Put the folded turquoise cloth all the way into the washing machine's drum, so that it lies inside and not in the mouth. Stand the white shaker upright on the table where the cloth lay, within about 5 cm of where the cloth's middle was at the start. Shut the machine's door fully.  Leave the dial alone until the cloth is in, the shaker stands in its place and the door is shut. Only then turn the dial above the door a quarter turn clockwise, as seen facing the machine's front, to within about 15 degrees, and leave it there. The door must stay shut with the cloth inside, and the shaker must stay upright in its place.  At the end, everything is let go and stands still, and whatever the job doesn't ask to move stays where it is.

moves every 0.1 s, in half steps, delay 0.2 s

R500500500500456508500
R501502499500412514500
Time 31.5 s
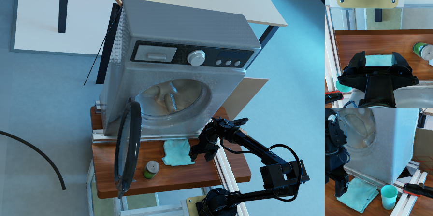C549 R595701367500599485403497478050

R501502499500404514500
R501502499500404514500
R500502500499404516500
R500502500499402516500
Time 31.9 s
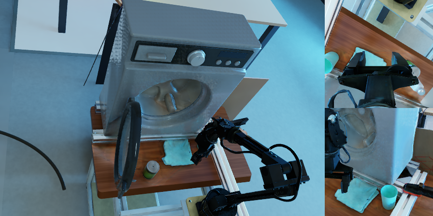C549 R596701367500599485443487419050

R493520510510434510500
R489542520517468503500
R486552520517474500500
R489554517517472500500
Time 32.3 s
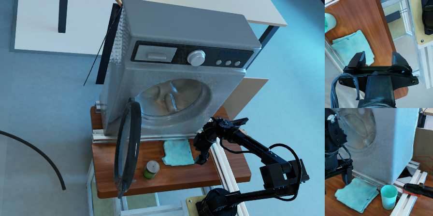C549 R594704371498600493491493401050

R490548516514474500500
R496542510510480499500
R496536507510482499500
R499522501504490499500
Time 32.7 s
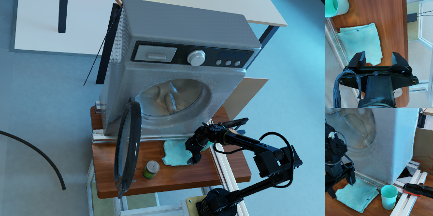C549 R591713376497600507510507401050

R499518501503492497500
R499520504506490500500
R499520501504490499500
R500516500503494500500
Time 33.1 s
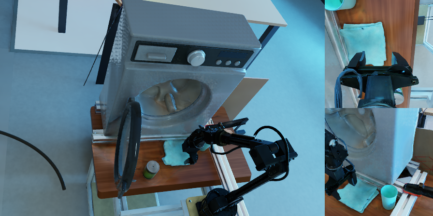C549 R590716378496599511517511402050

R499516499503494500500
R500516500503496500500
R500516500501496499500
R499514499501496499500
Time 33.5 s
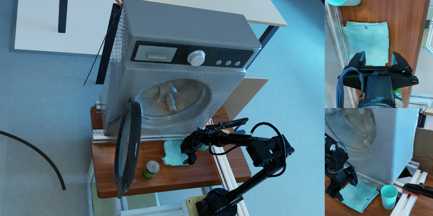C549 R589718379496599514522514403050

R499510496
R501506496
R503506494
R501506496
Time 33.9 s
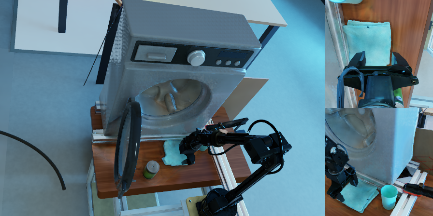C549 R589720380495599515523516404050

R501506496
R503504494
R501502496
hold
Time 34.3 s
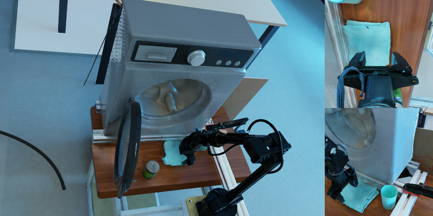C549 R589720379496599515523515404050

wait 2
R500516497
R500530497
R500536494
R499536496
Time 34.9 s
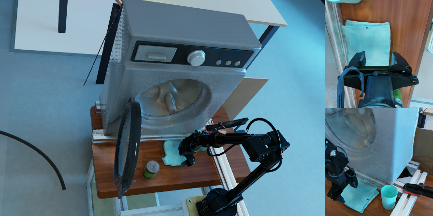C549 R589724379496599515524516404050

R499530496
R500526494
R500514497497500500460
R500504497497502500460
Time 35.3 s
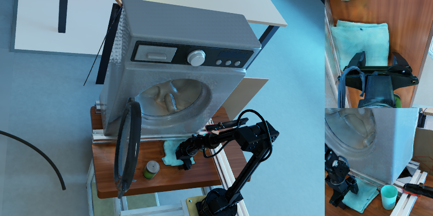C549 R589729379496599515524516404050

R500502497499502501465
R500502500500502500483
R501502499499502499491
R501502499499500499491
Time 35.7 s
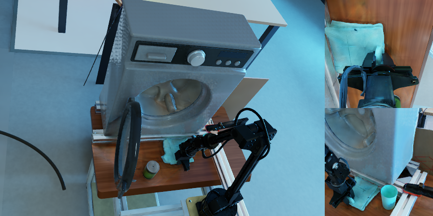C549 R589730379495599515524516404009

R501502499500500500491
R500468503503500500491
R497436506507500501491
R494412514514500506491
